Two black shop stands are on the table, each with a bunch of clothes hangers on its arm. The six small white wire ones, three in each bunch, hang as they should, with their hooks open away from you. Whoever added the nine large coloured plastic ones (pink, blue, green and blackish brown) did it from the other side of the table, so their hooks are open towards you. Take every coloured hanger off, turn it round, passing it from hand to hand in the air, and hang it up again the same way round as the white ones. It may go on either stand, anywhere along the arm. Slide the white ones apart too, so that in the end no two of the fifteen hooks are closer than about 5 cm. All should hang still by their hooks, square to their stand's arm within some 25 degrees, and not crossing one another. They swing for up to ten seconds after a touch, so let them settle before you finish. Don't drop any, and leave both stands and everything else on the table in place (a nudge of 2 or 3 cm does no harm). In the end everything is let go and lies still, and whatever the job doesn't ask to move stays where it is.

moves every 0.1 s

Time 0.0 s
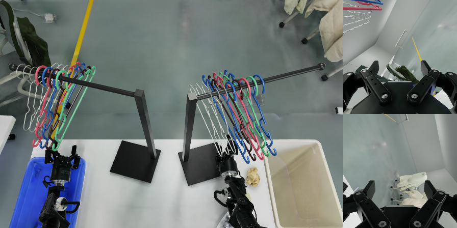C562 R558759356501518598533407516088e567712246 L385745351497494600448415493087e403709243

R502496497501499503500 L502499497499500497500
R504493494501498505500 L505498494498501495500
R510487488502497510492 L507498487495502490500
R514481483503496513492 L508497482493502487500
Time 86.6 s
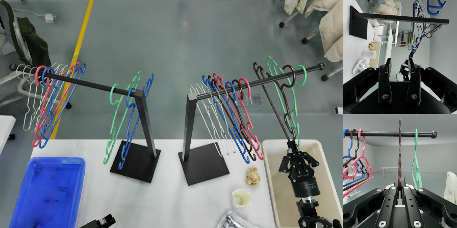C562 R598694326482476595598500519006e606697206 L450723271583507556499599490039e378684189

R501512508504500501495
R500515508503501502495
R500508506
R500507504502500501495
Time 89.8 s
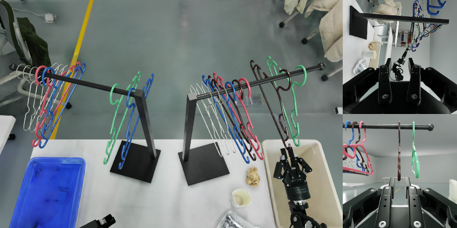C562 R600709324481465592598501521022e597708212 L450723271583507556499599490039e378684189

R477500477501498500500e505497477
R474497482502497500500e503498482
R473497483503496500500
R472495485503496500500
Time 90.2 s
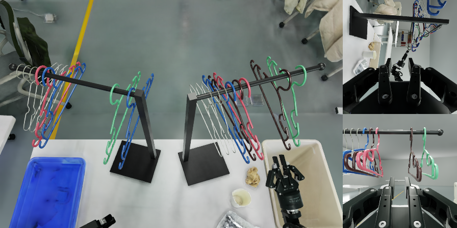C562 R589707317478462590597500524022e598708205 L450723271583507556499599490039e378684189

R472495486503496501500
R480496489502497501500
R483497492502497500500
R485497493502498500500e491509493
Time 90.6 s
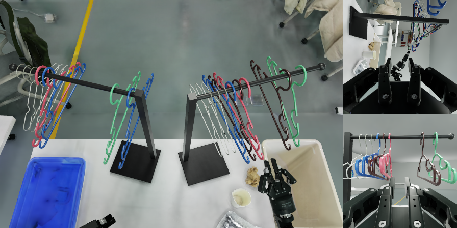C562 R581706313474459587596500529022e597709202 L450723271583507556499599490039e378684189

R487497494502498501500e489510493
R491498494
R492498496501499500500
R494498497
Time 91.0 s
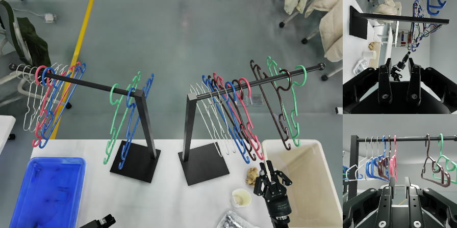C562 R578705311473457586595500530022e594711200 L450723271583507556499599490039e378684189

R494498497501499500500
R494499497
R494499497501499500500e493506497
R494499497e492507497
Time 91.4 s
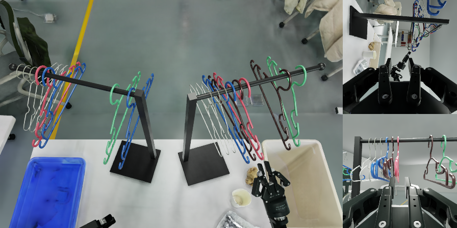C562 R575704311472456585595500531022e593712200 L450723271583507556499599490039e378684189

R497499498
hold
hold
hold
R498497503
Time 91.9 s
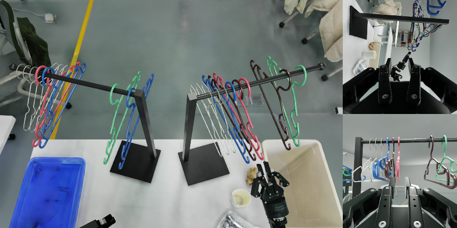C562 R575704310472456586595500531022e592713199 L450723271583507556499599490039e378684189

R496494506
R494491511
R494491514
R494492513
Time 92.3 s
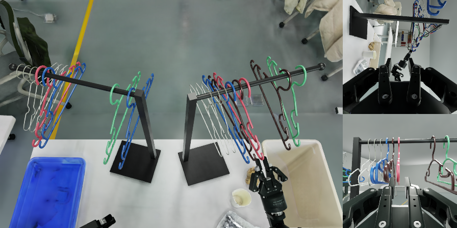C562 R573701315472456586595500531022e592714202 L450723271583507556499599490039e378684189

R496495509
R497496507
R497497507
R497497506
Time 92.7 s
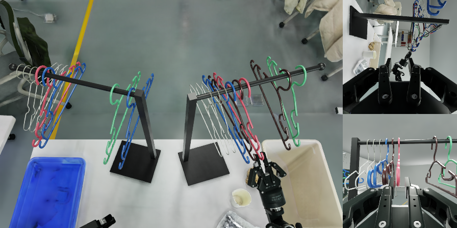C562 R572700318472456585595500531022e591714205 L450723271583507556499599490039e378684189

R498497506
R498498505e495504505
R497498505e495504505
R498497505
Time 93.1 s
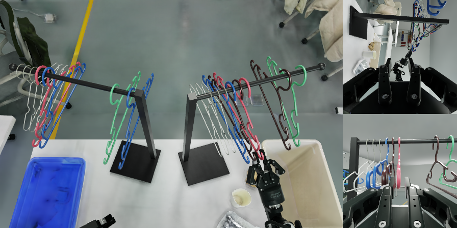C562 R571699319472456585595500531022e590715206 L450723271583507556499599490039e378684189

R499498504501500501478
R499500501501499500478
R499500500500499500489
R500500500500500500495
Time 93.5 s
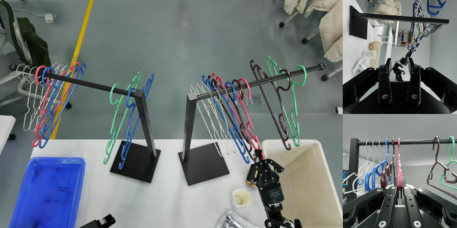C562 R571698320472455585595500532006e590715207 L450723271583507556499599490039e378684189

R500500500500500500495
R500500500500500500495
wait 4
R501497499498500500495
R502494497
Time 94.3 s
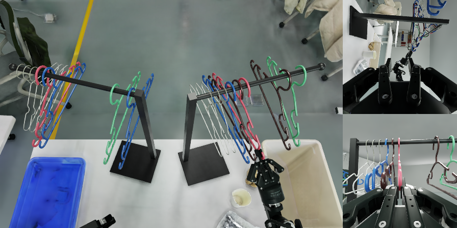C562 R571698320472457586595501532006e591714206 L450723271583507556499599490039e378684189

R505486494496500498495
R507480493494500498495
R506474495494500497495
R504474498493500497495
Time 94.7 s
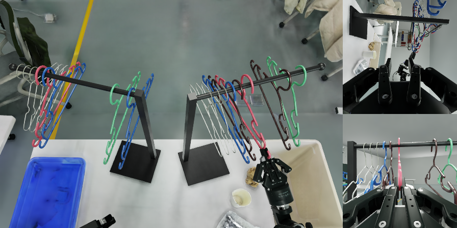C562 R574690318471465589595502531006e597709202 L450723271583507556499599490039e378684189

R503472503494500497495
R501473507494499497495
R500477512493499497495
R498479516493500497495
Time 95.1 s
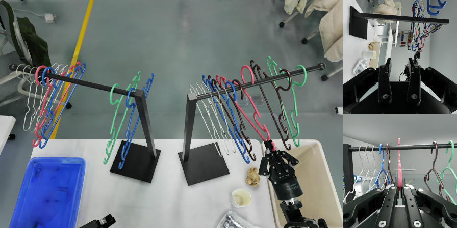C562 R574682322470477593595503531006e603701203 L450723271583507556499599490039e378684189

R499488515494500497495
R499494512494499497495
R502505505493500498495
R503509499494500499495
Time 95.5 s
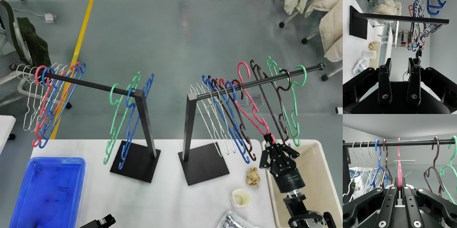C562 R575682326469487594595503531006e606697206 L450723271583507556499599490039e378684189

R505514492494499500495
R506515487494499500495
R508517481495500500495
R508517476495499501495
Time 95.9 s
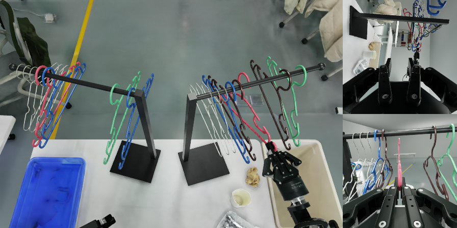C562 R577688320468494595595506532006e607695200 L450723271583507556499599490039e378684189

R510520473493499504495
R510522471491499506495
R507518479493499504495
R506519479492499506495
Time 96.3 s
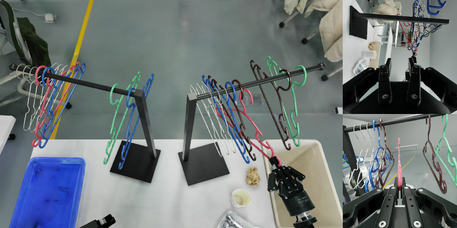C562 R580695310467501594593516533006e607691190 L450723271583507556499599490039e378684189

R506521475489498509495
R505519479490499507495
R504519480490499508495
R502520477488497511495
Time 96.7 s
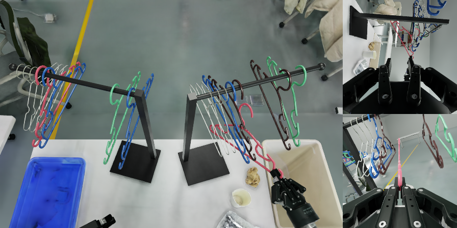C562 R581702301463510592589533532006e606687183 L450723271583507556499599490039e378684189

R502523475485497512495
R501522477485498512495
R496519480486497512495
R492517482487496513495
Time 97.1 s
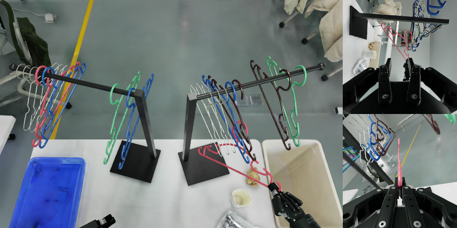C562 R580711292456521587579555527006e605683178 L450723271583507556499599490039e378684189

R487515485488495513495
R483514488488494514495
R478512491489493514495
R475510494490493514495e502507508
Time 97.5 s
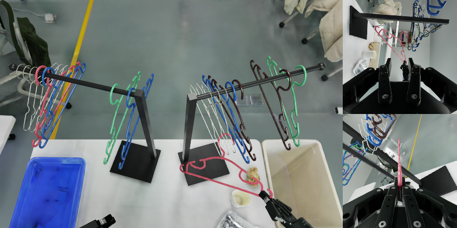C562 R572717287443526578563574522006e606683180 L450723271583507556499599490039e378684189

R473508496491493514495e502509511
R472507497491493515495
R471507498491493515495
R471506500491493515495
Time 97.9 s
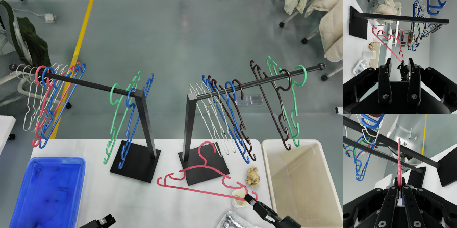C562 R560721285431523568544589515006e607686185 L450723271583507556499599490039e378684189

R471505501491493514495e505505521
R471504502491493514495e506504524
R471504502491492514495
R473503503492492513495
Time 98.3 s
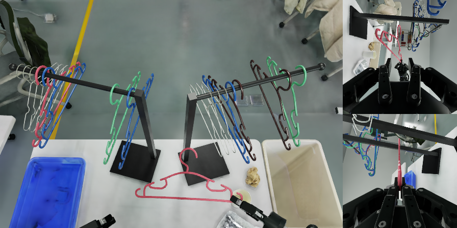C562 R548724285420517557523597504006e608689193 L450723271583507556499599490039e378684189

R483500503496496508495
R485500503496497507495e503499516
R484502501495496508495e504498519
R486501502496495506495
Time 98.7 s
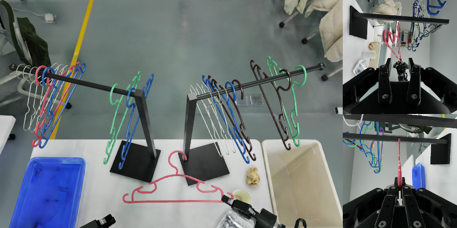C562 R541725285415512552512599498006e608692199 L450723271583507556499599490039e378684189

R488499503497497506495
R493499502498499504495
R494500501498499503495e503496510
R494501501498498503495e503494512
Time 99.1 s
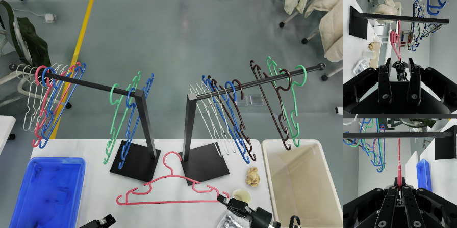C562 R538725285413509549507600494006e608693202 L450723271583507556499599490039e378684189

R494500501498498502495
R494499502498498503495
R493500500498498503495
R494500501499499503495
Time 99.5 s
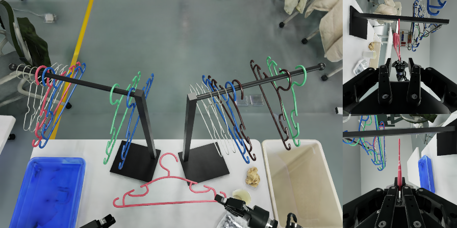C562 R536725285412507546504600492006e608693205 L450723271583507556499599490039e378684189

R495500501499499503495e501498508
R497499501e502496507
R500498502
R501498501
